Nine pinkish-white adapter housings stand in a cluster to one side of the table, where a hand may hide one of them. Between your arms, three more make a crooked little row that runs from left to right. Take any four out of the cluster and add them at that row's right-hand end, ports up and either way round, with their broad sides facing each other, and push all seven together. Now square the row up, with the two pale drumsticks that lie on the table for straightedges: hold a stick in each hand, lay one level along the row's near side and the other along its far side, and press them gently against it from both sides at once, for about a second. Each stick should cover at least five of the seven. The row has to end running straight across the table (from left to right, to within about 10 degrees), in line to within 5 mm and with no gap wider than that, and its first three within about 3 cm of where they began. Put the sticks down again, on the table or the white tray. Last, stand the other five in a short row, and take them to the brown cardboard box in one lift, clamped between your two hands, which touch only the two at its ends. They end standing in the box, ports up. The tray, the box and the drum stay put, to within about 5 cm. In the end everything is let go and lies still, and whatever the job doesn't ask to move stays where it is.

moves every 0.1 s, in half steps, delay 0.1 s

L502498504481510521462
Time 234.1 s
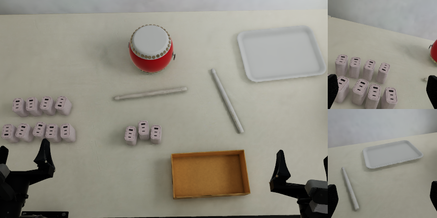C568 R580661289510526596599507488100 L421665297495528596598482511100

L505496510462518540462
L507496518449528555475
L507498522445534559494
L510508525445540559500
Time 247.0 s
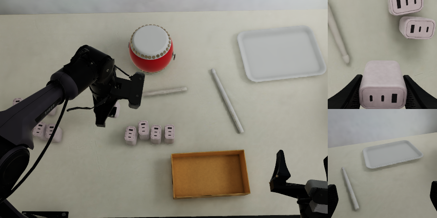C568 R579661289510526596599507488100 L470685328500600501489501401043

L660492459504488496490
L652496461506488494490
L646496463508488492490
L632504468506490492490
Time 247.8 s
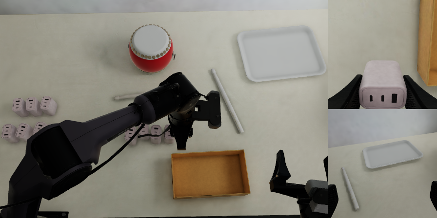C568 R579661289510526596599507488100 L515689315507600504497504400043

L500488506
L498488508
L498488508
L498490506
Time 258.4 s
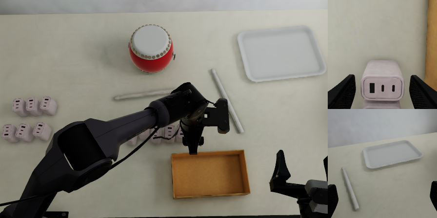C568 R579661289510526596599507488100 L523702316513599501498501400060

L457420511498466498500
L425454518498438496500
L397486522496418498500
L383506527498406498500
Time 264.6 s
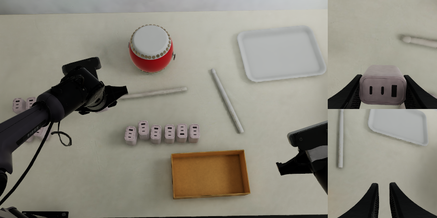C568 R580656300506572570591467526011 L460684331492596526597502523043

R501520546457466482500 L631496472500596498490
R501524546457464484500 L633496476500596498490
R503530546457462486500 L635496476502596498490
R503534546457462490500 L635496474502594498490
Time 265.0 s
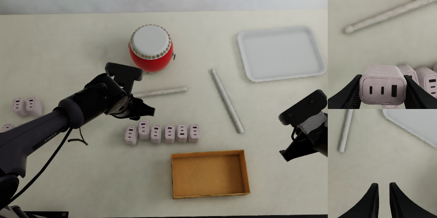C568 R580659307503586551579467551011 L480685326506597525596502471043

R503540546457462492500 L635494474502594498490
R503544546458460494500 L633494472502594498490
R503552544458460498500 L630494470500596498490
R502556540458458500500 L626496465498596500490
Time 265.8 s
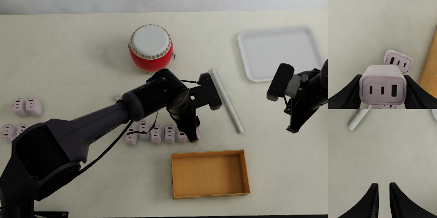C568 R582676322495599510546493589011 L521686320526596509525502403043

R498538502492494502500 L574510468498548500490
R498518502 L537502476496526500490
R498508500 L511496483496510500490
R498506498 L505492490
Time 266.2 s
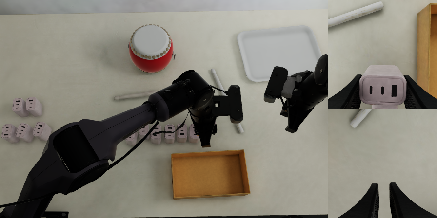C568 R582681323494600505542498591011 L532689317526597503500503400043

R498506496 L503492490
R498506498 L503492490
R498506498 L504494492
R498506498 L504494494
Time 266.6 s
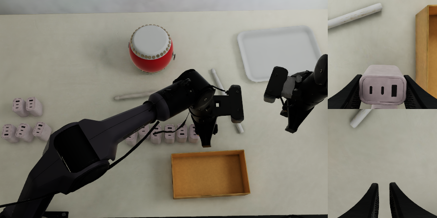C568 R582681323494600505542498591011 L533688317527596502499502400043

R498504498 L502496496
hold
hold
hold
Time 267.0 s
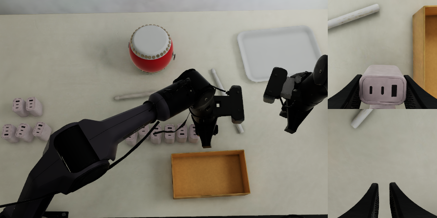C568 R582682323493600504542499591011 L533688316526596501499501400043

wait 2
L500526500
L500554500
L496576502
L494588504
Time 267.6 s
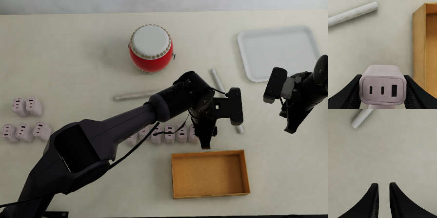C568 R582682323493600504542499591011 L533691316526596500498501400043

L494578504
L496562506
L498540508
L499528510
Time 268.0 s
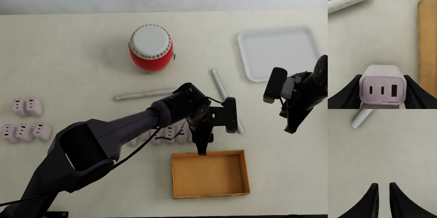C568 R582682323493600504542499591011 L532702315526597500497500400043

R476504495502490506500 L499520510500498500519
R451508491505478512500 L496514508500498500519
R431510488505470518500 L494472508500498500513
R421506489507466520500 L494432508
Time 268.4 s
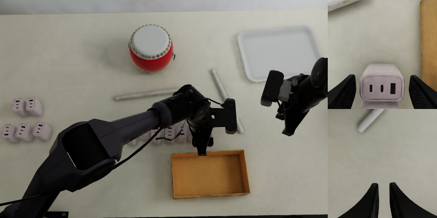C568 R578684321489599504537501593011 L532703315526596500497500400060

R419504489509464519500 L470418506
R421504489509464519500 L444418505
R425506488507468518500 L396456504502496498500
R429508490507472518500 L358494504500496498500
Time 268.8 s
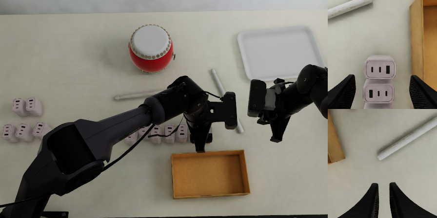C568 R565686319477597503518501598011 L528691314527596500497500400060

R435512492505478514500 L340516505502498496500
R439518492503480512500 L340518507504498494500
R445526491502486508500 L342514507504500492500
R449532491500490506500 L342512505504500492500
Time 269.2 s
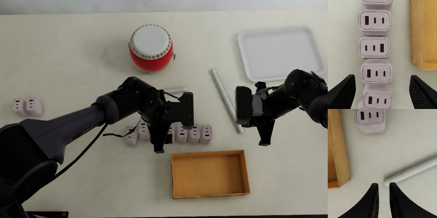C568 R555689318469595502505500600011 L502692314528596498498499400060

R453536491500494504500 L350518505504500494460
R457536492 L358524502504500494460
R457536492500496504500 L372534503504498496463
R460536494 L382542501504500498482
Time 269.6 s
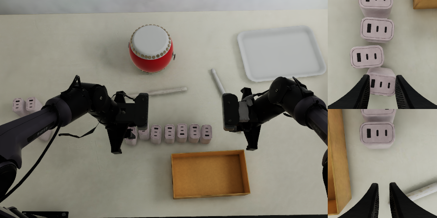C568 R548695316467595501502500600011 L477694314532595498497498400022

R472524496 L422530503504498500494
R484512497 L460516502
R492502498 L486506501
R496500498 L494504500
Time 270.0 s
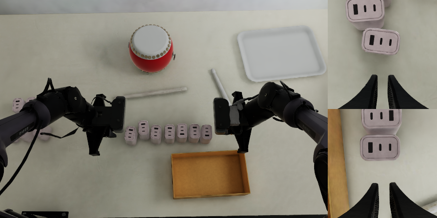C568 R544698316466594501501499600011 L466698314533594499497500400011

L494504498
L492506498
L494504500
hold
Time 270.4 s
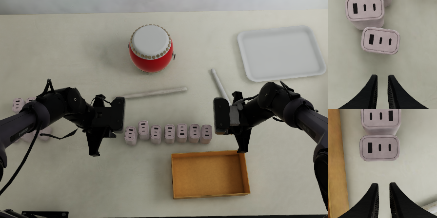C568 R544698316466594501501499600011 L466698314533594499498500400011

hold
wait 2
R494524498 L506526502
R486550499 L514550503
R480564499 L522566503
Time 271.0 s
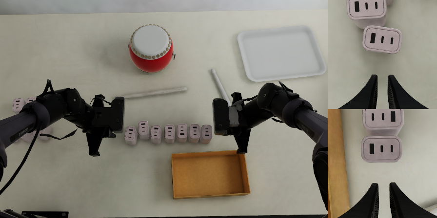C568 R543700315466594500500500600011 L466700314533594500499501400011

R476564501 L528570500
R474538502 L526548498
R470518502 L522526497
R470504504 L518512495
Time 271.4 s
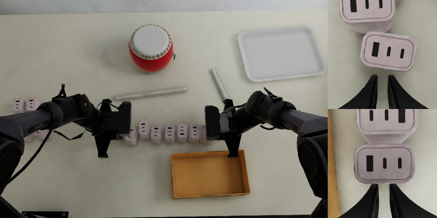C568 R539709315466594501500500600011 L469708315533594501500502400011

R468500504 L518508495
R468496508 L518506497
R467494512 L518506499
R467494512 L520504501
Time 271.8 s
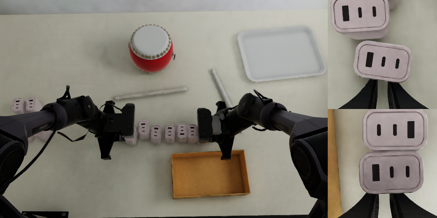C568 R534710314467594500499500600011 L471709314533594500499501400011

R467496512 L520504503
R467496512 L520502503
R467496512 L518502505
R475494512 L514504505
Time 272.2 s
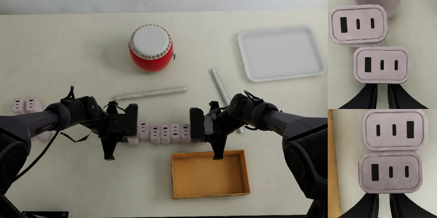C568 R529710314466594500500500600011 L473709314533594500499500400011

R487494513 L510504503
R507492512 L492502504
R525490511 L472500504
R535462512504502502529 L468480504
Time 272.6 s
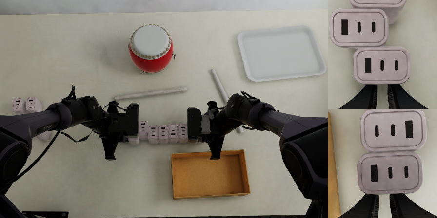C568 R529710314467594500501501600011 L473709314533594500500500400011

R543434508504508500529 L468460500
R541436508500532496516 L478450507498502502529
R540454506498554492500 L483454513496500504529
R541476508493574490500 L492464543497494510517
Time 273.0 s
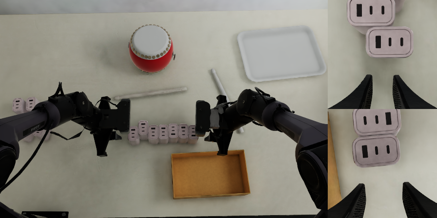C568 R534702316467594505510499599039 L468704316533594502500502400029

R543486514495584490500 L498472568497490516500
R541488522497588490500 L501482582497486518500
R539488522497588490500 L499494580495486520500
R537488522495588490500 L498502574493488518500
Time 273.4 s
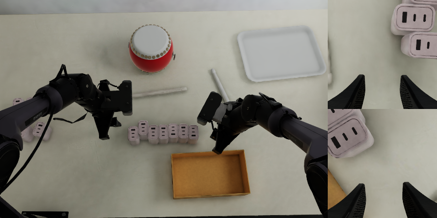C568 R540701317477596512553502585039 L468699328527596505506503400039

R537488522495586490500 L500506572493490516500
R548492527496578492500 L500512566495492512500
R556494535498568494500 L500516562495494510500
R575504542500550496500 L500520560496498508500
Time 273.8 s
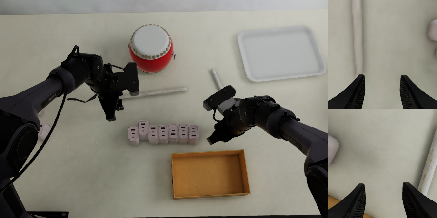C568 R546701318489598515585501552039 L469699340520598505512502401039

R591514545498540496500 L497522558496498508500
R568512534500522496500 L496518538496500506500
R537502524502510498500 L495512518
R515494515 L494506504
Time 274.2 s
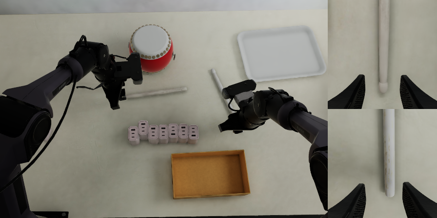C568 R557703322494599515594501533039 L470702348518598505513502401039

R509492516 L496504500
R507494516 L496504500
R507494514 L496504500
R505494512 L496502500
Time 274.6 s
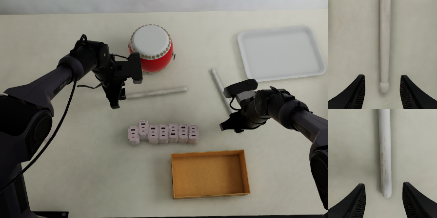C568 R557703323494599515595501532039 L470702348517598504513501401039

R504496508
R502498506
hold
hold
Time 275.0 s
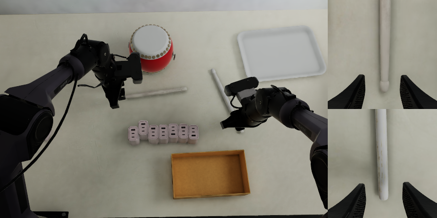C568 R558703324494598516595500532039 L469703348516599503513501401039

hold
R500524498500504500500 L498524496500498500500
R500546496500506500500 L496548492
R500552496500506500500 L496554494
R500548492 L498552496
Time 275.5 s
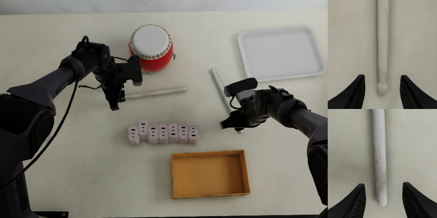C568 R558706325495598517595499532039 L469706347515599502513500401039

R497534490 L500534500
R495522490 L502522500
R493514490498504502475 L502512500502498498475
R493510490498502502475 L502508500502498498475
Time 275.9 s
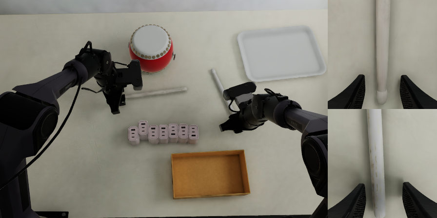C568 R559711325496598518595499531034 L468711347515599502514500401034

R493506488498502502472 L502506500502498498471
R493504488498502502484 L502506498502500498484
R495504488498502502488 L502506498500500498488
R495502488498502502488 L502504498500500498489
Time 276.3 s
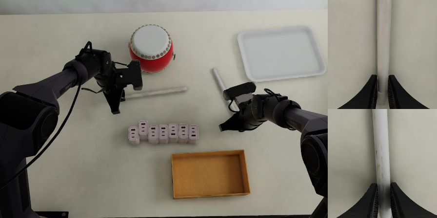C568 R559711326496598518595499531013 L468711348515599503514500401011

R495462488498502500488 L502476496500500498489
R497422488 L502450496
R496396494498498500490 L500426496
R496388500498492500490 L500406498
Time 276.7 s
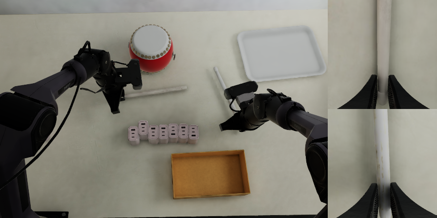C568 R558706324495598517596500529012 L468709347516599503514501401011

R486418505500470498490 L502406492
R478448507502450498490 L501410486502502500490
R472474508502434496490 L501438456502508502490
R466484508504428498490 L504460428500514502490
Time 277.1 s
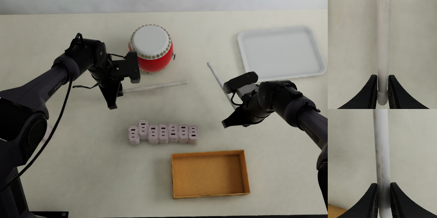C568 R556695324493599515589500545012 L468697346517598503514501401011

R461488510502426500490 L508482403500518502490
R460494508500424500490 L510492397500518502490
R460496508500424498490 L512494403504516500490
R460496506500424498490 L513492407504514500490
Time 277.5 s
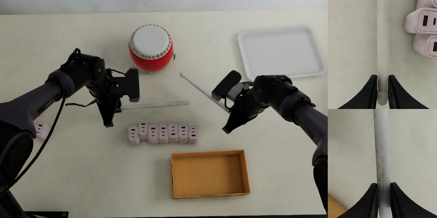C568 R551694325487598513564499577012 L469696330516599499507498400011

R450496509500426500490 L515492407504512498490
R440496509500426500490 L515492407504508498490
R411496513500426500490 L515492407504506498490
R387498517500426500490 L515494409
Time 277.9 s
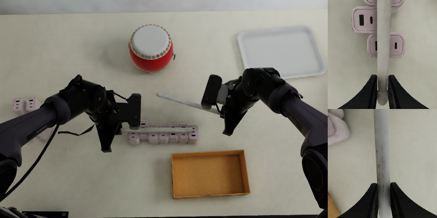C568 R543695327484598507528498596012 L470696313515599498499499400011

R414496511500450500490 L511492441
R456496505498474500490 L508490473
R490494501498492500490 L506488498
R500494502 L506488504
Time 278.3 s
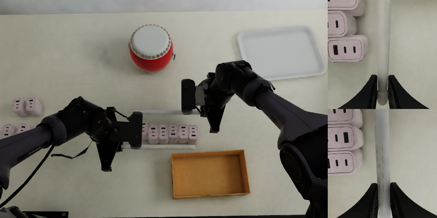C568 R530695328482598502501498600012 L471696303516599499499499400011

R500492502 L504490504
R500492502 L504490504
R500494502 L504492504
R500496504 L502494504
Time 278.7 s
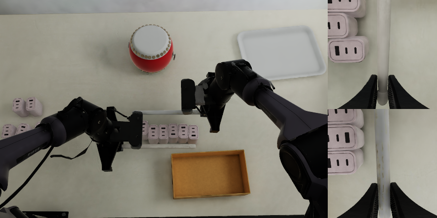C568 R530695328482598501501499600012 L471696303516599499499499400011

L500496504
L500496504
L500496502
hold
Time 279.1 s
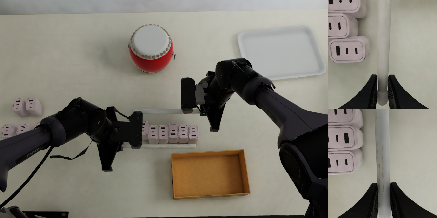C568 R530694329482598501501499600012 L471695304516599500499500400011

hold
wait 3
R500528500 L500528502
R500556500 L500556504
R500572500 L500576504498498500490
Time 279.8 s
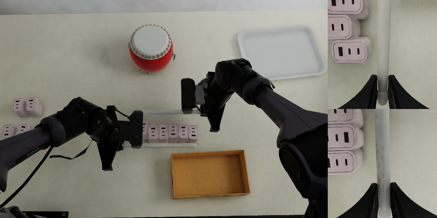C568 R530696328483598500500500600012 L472696304517599501499501400011

R502574500 L498582500
R500556496 L498564502
R499538490 L496546504
R499522482 L494530508
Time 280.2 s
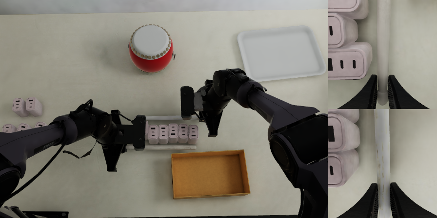C568 R530706328483598500500500600012 L473706305517599501499501400011

R499512476502498500490 L495520510
R496506474 L495514512
R497500476 L499508516
R493496480 L499508514
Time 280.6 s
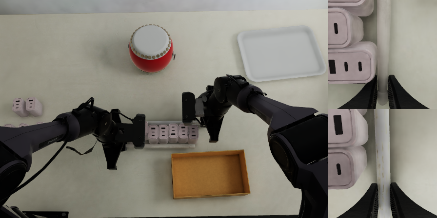C568 R531709325483599499501501600012 L472708307516599501499501400011

R495496482 L499508510
R495496486 L496508506
R495496488 L496508504
R495496490 L498508504
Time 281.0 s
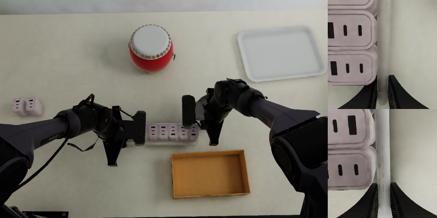C568 R531709323483598500501500600012 L472708309517599501498502400011

R493498490 L498508502
R494498492 L498508502
R496498492 L498508500
R496498492 L498508500
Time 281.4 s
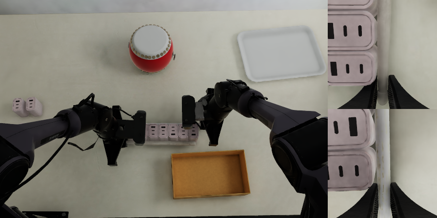C568 R531709323482598501501499600012 L472708310517599501498501400011

R498498492 L498506500
R498500494
R500502494
R500502494
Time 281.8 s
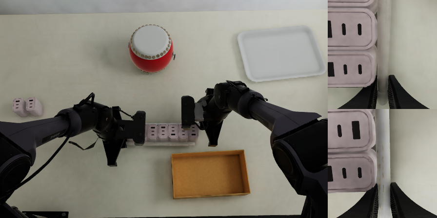C568 R530708323482598502501498600012 L472709309516599499499499400011

R500502496
R500502496
R500502496
R500502496
R500502496
R500502496
R502502496
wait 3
R501500510498500498490 L499500488502502500490
R501500522498504498490 L501500476502506500490
R501500522 L501500478502506500490
R501500520 L501498482
R503498522504506500490 L501498486
